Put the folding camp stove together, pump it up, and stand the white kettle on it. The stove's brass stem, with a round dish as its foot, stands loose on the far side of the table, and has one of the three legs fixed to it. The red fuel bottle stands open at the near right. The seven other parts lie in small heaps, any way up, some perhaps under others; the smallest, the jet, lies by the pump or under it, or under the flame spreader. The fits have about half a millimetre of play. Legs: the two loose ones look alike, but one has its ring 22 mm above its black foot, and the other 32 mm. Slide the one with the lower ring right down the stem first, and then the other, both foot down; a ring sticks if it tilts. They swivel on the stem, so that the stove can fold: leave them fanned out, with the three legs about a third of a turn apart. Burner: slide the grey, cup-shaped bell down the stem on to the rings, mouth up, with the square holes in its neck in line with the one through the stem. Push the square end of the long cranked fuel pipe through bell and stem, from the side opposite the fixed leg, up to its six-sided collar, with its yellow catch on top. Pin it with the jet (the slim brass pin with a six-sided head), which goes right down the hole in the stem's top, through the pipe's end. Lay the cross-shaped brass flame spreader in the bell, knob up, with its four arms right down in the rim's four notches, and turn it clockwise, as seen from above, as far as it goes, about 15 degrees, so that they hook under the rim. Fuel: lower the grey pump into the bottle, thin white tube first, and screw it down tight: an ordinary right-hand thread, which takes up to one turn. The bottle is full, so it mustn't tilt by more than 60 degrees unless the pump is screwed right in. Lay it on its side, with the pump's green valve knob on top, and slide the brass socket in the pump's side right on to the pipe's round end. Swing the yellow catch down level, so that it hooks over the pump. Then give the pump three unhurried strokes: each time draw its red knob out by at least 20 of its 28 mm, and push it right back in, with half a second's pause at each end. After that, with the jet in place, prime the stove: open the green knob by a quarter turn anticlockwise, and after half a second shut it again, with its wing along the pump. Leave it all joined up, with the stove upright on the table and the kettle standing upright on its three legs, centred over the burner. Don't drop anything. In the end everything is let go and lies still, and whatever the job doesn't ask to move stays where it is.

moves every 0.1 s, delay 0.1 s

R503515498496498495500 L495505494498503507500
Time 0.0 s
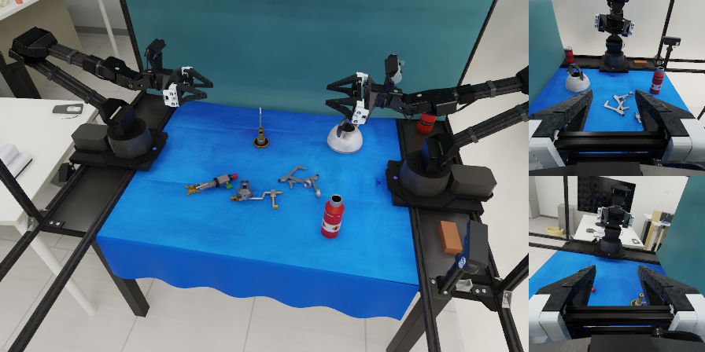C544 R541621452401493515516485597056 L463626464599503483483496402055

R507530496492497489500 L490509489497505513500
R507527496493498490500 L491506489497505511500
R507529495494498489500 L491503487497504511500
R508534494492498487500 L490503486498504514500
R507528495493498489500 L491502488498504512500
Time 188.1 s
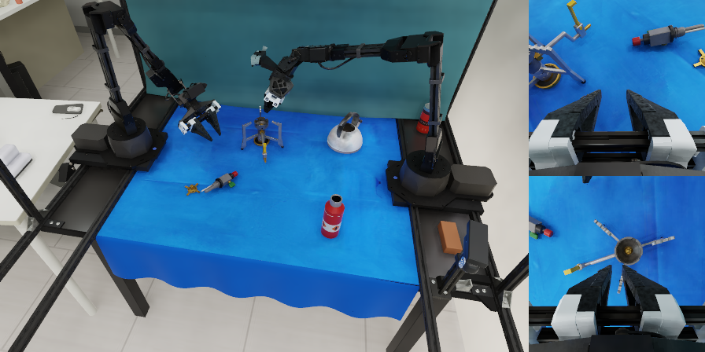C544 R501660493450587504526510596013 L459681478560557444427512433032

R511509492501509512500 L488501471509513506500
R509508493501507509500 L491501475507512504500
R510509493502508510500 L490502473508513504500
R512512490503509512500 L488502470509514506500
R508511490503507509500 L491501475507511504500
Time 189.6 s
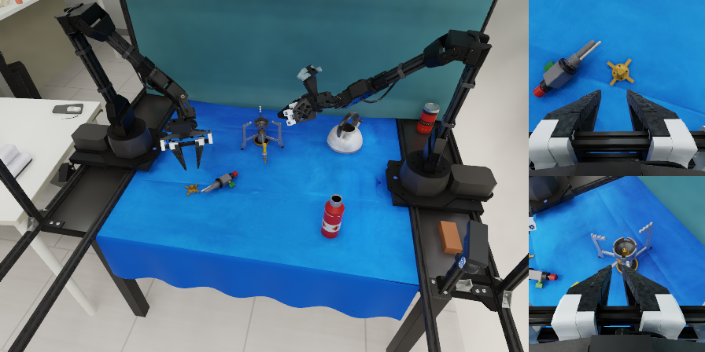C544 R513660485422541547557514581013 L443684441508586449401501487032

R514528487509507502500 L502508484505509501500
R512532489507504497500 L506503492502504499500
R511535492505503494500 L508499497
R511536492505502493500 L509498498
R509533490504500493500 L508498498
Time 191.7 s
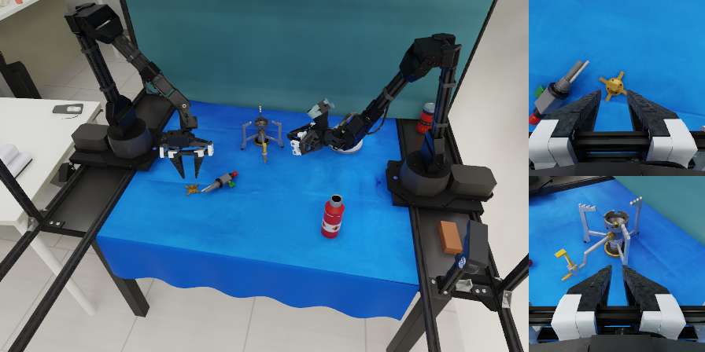C544 R520674479428532562565500576013 L444686437503588452400501495032

hold
hold
L500503500500507501500
L499507499500515501500
L500508499500521501500
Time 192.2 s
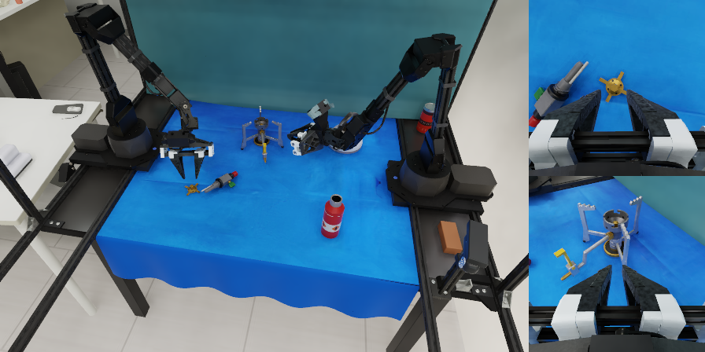C544 R520674479428532562565500576013 L443687437499588452400500503032

L500508500500522501500
L500508500500521501500
L500508501500521501500
L501508500499520501500
L499509500499519501500
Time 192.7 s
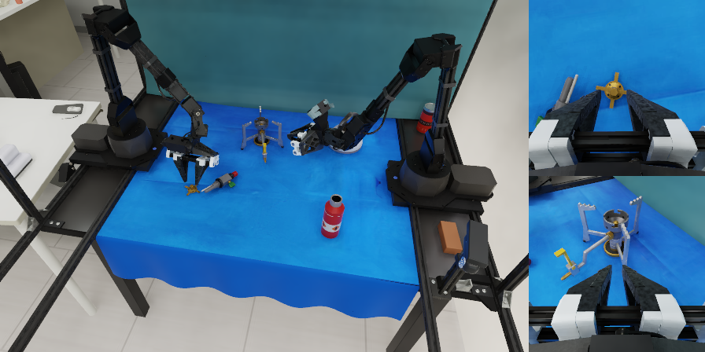C544 R520674479428532562565500576013 L444691436482588455406499535032

L500505500499512500500
L499504499500506500500
L499505499
L498505499
L498506499
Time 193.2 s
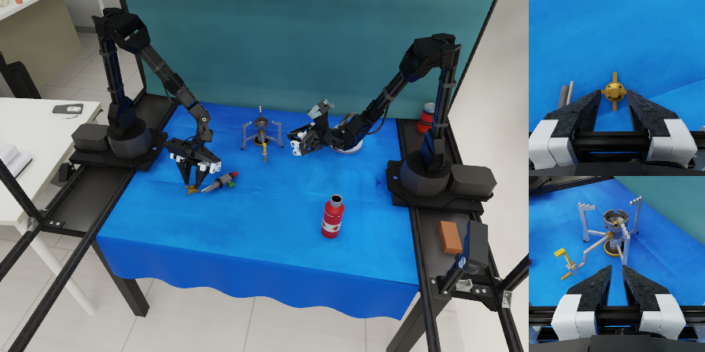C544 R520674479428532562565500576013 L444694436477587457410498544032

L498506498
L498505499
L497502500
L496501500
L496500501
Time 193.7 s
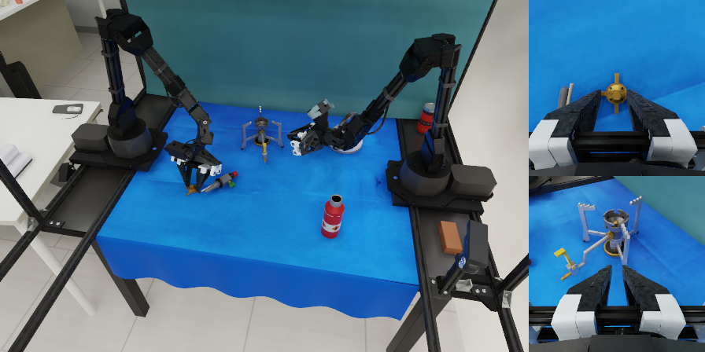C544 R520674479428532562565500576013 L444695435478588457410498544032

L497500501
L496500501
L496500500
L498500501
L498500501
hold
